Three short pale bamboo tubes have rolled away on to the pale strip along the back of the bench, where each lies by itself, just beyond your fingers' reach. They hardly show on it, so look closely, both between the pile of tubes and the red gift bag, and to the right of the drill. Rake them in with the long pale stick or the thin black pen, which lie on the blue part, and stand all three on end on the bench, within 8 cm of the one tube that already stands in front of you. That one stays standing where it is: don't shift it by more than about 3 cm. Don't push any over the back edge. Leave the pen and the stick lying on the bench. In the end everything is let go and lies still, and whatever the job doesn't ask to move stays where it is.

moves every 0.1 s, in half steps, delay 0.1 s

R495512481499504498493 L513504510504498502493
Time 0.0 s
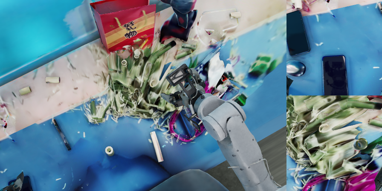C572 R522768351452559565579497562121e592762248 L391762274476560576596503527121e463758182

R491524462498508497493 L527508522507496502493
R477542427493512498482 L552516541512494503483
R473554405492516496485 L564518551518492504486
R465564388490518497477 L582524561520492503476
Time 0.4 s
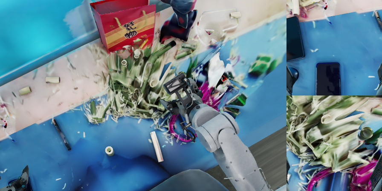C572 R522774342460561568584495555106e592761241 L396764279471554579595504531107e471758183

R465566385490518497484 L585526566521490504483
R466568383489518496476 L589526568522492503475
R466570383489518496484 L591530566522492503483e553488477
R465566388489518496478 L583530560518492504478e530490477
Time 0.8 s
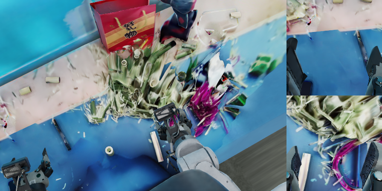C572 R517786322472565571591493541078e589758224 L411767293462538584592502540078e487757182

R478540431490508497486e486482458 L555524533507500502486e501498479
R487514473496500501492e503498498 L521512511500502500492e493500490
Re517508519 Le492502496
Re522510529 Le500500500
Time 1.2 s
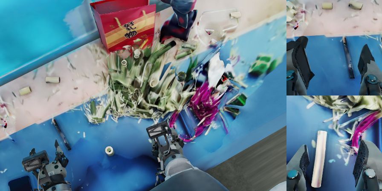C572 R513793311477569569593494536061e588755217 L420771298460533586591501542061e489756179

Re521510531 Le500500500
Re521510534 Le500500500
R490520464498506497500 L523508520507496500500
R490520464498506497494e498498494 L523508520507496500494e508498501
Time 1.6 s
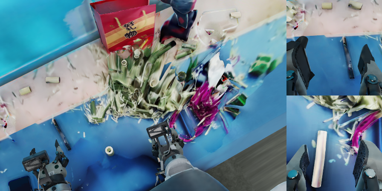C572 R514793310479568570593493535061e592757222 L420770299459532586591501542061e489756179

R488514474496502501494e504502509 L521510511502500499494e500500497
Re515508529 Le496500495
R493508485502502499500 L512504509503500500500
R493508485e504504512 L510504507e498500497
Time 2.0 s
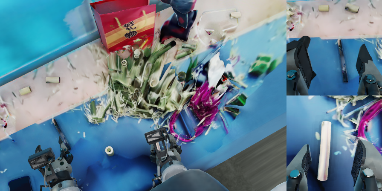C572 R512796306481570569595494532055e593757224 L423771301459530586590500543055e490756179

R494506489e509506521 L508504504e498500497
Re515508533 Le498500497
R495508486499502498500 L510504507504498502500
R495508486 L510504507
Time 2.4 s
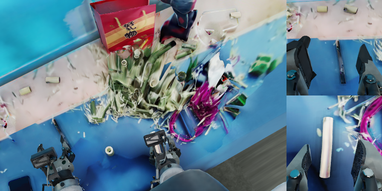C572 R512797304483570569595493531055e594758227 L424772302458529586590500544055e490756179

R494504489 L508508504
hold
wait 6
R500510493500496500500 L501516502490498497500
R501522484498494501500 L504534502481496495500
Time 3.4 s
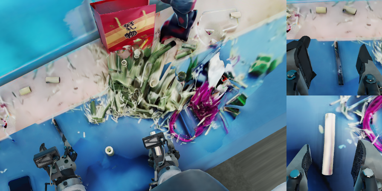C572 R511798302483570569595493531055e594758227 L425773303457529586590500545055e491756179

R503538475497490500490 L508562507469494489492
R505544471497488500490 L510584510459490486492e471510535
R508540474499490498490e518486474 L513596513453488485489e459510549
R508534481499492498500e502484460 L515600513449492486493
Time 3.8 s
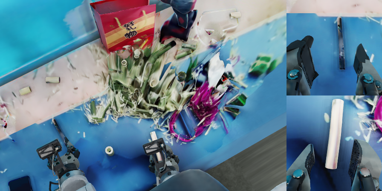C572 R511804298477571567593495537045e598757226 L426788303455553572586504550047e489757186

R507532487 L513584513457494487492
R508528491 L510564513469494489495
R505522494 L503548508482496493493e462502526
R505520494 L501536504493498498495e461504505
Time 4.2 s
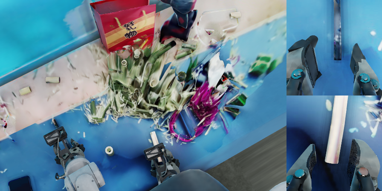C572 R512809295476572565592495540042e599755222 L428804305457574552584511553038e484758197

R503514498500502500460 L500532500496502501494
R503508500500502500460 L504532502
R501502502502500499470 L503520500500500500466
R501502502502500499483 L502508499502500499468
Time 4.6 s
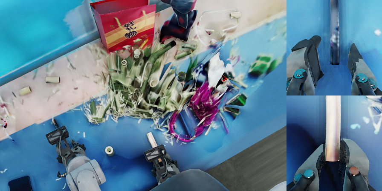C572 R512811294476571566592495539017e599755221 L428810305457575550584513553026e479758197

R501502502500500500483 L503502500500500497480e484502495
R501502502499500498483 L502502499499500498489e484502495
L502502499500502500489
L503502500500500500489
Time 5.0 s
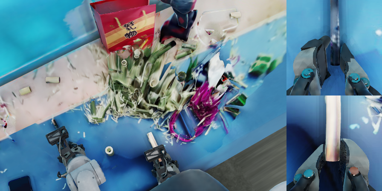C572 R512811294477572566592494539017e598755221 L428811305457575550584512553012e478758197

L504502499
hold
hold
hold
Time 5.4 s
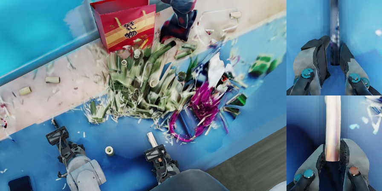C572 R512811294477572566592494539017e598755221 L428811305457575550584512553012e477758197

hold
R508476507 L496486508
R515448516 L491470517
R525412536502502503490e507490482 L480452533503500500490
R532394549504504505490e503490480 L472442542507500500490
R547402568504512509490 L464446555516498498490
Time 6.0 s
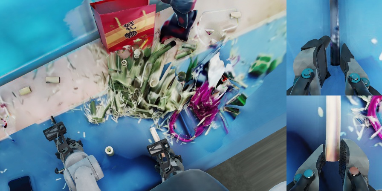C572 R515800298477572565592494539017e600754221 L426805309458575550584512553012e476758201

R554418584507516512490 L462456562525494496490e471494532
R566438603508522514490 L456464571531492494490e471492535
R567444615509524516490 L447464576534492495490
R567450620512524516490 L444464578535490493490
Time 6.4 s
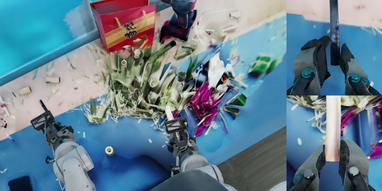C572 R526786315478569569596502528017e600755223 L418797322457566562582499557012e471756208

R566454623512524516490 L449466579535490493490
R563462625511526514490 L458472567531492494490
R560468628511526514490 L465476557525494493490
R554472630512526516490 L475484539516496495490e475486524
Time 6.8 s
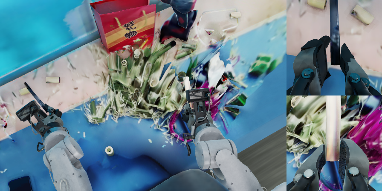C572 R538780338483562576599511512017e597758231 L409790336455552573578483560012e468753216

R554476630511526517490 L482486529513498497490e477490515
R552478631509526516490 L488492514506498501490
R552476631509526516490 L495498504
R550476631511524517490
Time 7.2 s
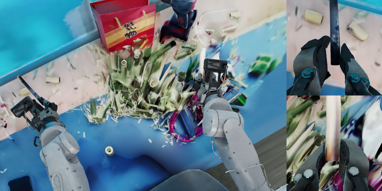C572 R549776364491557582597522496017e589762245 L406789341455548575577477560012e465751220

R550476631511524517490
R550478631509524516490
R550476631509524516490
R550476625509524516490 Le485502494
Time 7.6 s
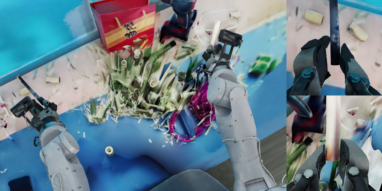C572 R558774389498551586592534482017e581762261 L406788341455548575576477560012e465751220

R548476619509524516490 Le485502494
R535480592506518511490 L498496501
R524484565503512508490 L498496501
R513488533504506505490
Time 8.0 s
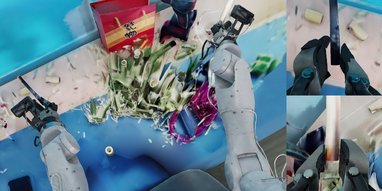C572 R566771409506548588586543471017e574758277 L406789341455548575576477560012e463751219

R507492512
R504496502
R501496502
R501496502
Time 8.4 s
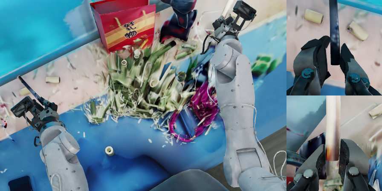C572 R567770412507547588585544470017e573756280 L406788341455548575576477560012e463751219

R501496502
R501494502
R501494502
R500496500
R500496500
R503496500
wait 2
R503510510500504510490 L502504506504496489490
R507526520497506520490 L503506513507494477490
R508552534494512538490 L506512521513488457490
R512568546493518550490 L506516528518482444490
R514582555489522558490 L508518534520478437490
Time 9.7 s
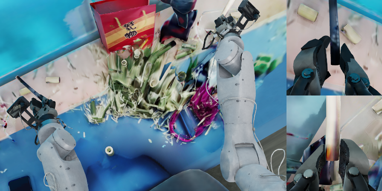C572 R569777417503549587573559464017e570753284 L406789344460551576565457563011e464749223

R515586559489522561490 L508518534520478434490
R513570550492518552490 L507518532520480437490e485470539
R515556539493514540490 L506518531519480440490e477468535
R511550524496508521490 L503528523513486457490
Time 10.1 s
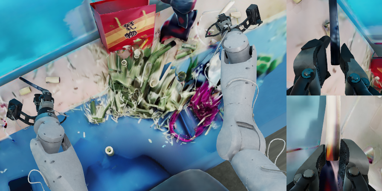C572 R571793427493554584540578453017e568744296 L408792351473555579528426561011e463743232

R508552514498504507490 L501536517508492474490
R505548506 L502548509503496488490
R508544504 L501556504
R522522503 L494542499498498497490
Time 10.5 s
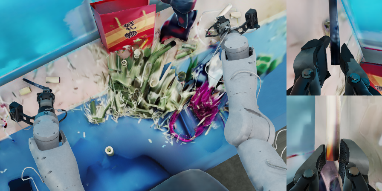C572 R571803430492554584534580451017e573738303 L408800354477554581513419557011e458737237

R534506502 L485524494498494497490
R535496503500516500490 L479504496500480500490
R532498503500532500490 L485504494500470500490
R517502492502534499490 L499506483501472502490
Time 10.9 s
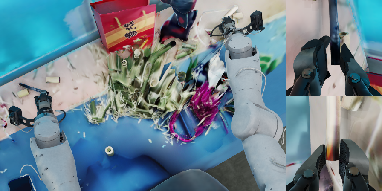C572 R579804430499554584530580448017e575735306 L403803353469555578506420559011e455734239

R508506484502530499490 L500510470501476502490
R516510462504522495490 L498518448502480506490
R526516445506516491490 L500518434503484510490
R534518429505512494490 L499518420499488508490
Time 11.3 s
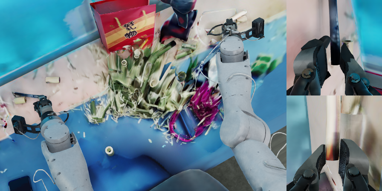C572 R583804426517552584522581446017e568740300 L401804346454551572499418558011e464740235

R536516422500510497490 L498512416498490501490e544556426
R541508421499510498490 L496504415500492500490e535550423
R541506421500510500490 L497504417500494503490
R539506420500510500490 L498506416498492501490
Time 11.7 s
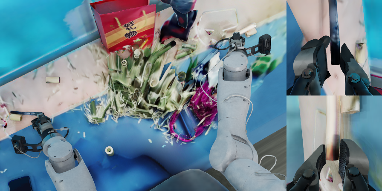C572 R591805412524550583520581445017e563752285 L400805330448550569497418558011e474750222

R541506418499510498490 L500506414499490498490
R532506430499508498490 L503504428500492500490e521522436
R527506439498508501490 L503506438498494501490e508520438
R513504465 L503504465
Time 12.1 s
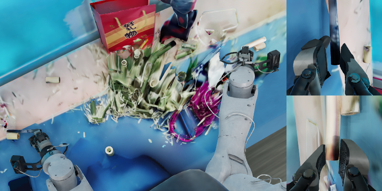C572 R598806399530550581517581444017e560757272 L399805315444551565493418557011e480755211

R503504485 L503504488
R498502497
hold
hold
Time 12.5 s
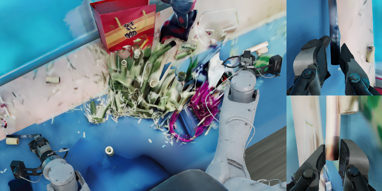C572 R599806396531550581515581444017e559757270 L399806312443551565493419558011e480756207

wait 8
R499486506 L503476510
R496470511 L503454520
R492460516500498497490 L514448542502508499490
R491460517501494494490 L528460557502514499490e472500509
R493474513497488490490 L548474579499526498490e458498514
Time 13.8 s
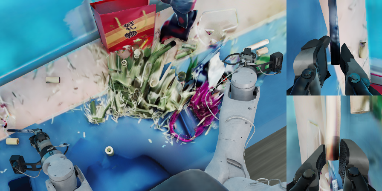C572 R598802397530551580516580443017e559757270 L402800317446552566493419558011e479755209

R497484510493484485490 L564482597499534498490
R502494506490478477490 L574484607499538496490
R501498504488472471490 L577482610499540496490
R502500503486468468490 L575480611500540497490
